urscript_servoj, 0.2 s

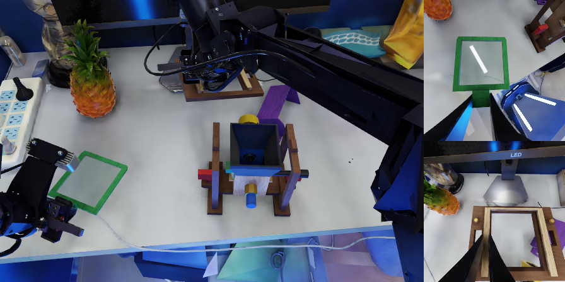R joints 22 126 118 -38 8 21, 563 -108 169, 65 12 -75, 0 -99 -15, 10. L joints -19 88 61 -29 9 18, 362 161 112, 42 -32 -85, -60 -80 1, 26. Camera 71 -12 607, 59 -15 -80, -25 -97 0
servoj([0.3768, 2.1950, 2.0535, -0.6708, 0.1332, 0.3688]) # right
rq_move(227) # right
servoj([-0.3282, 1.5411, 1.0607, -0.5145, 0.1543, 0.3130]) # left
rq_move(179) # left

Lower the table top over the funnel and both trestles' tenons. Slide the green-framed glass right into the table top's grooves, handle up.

servoj([0.3623, 2.1373, 2.0379, -0.6939, 0.0637, 0.3394]) # right
rq_move(255) # right
servoj([-0.4235, 1.5014, 1.0543, -0.5246, 0.0662, 0.1910]) # left
rq_move(255) # left
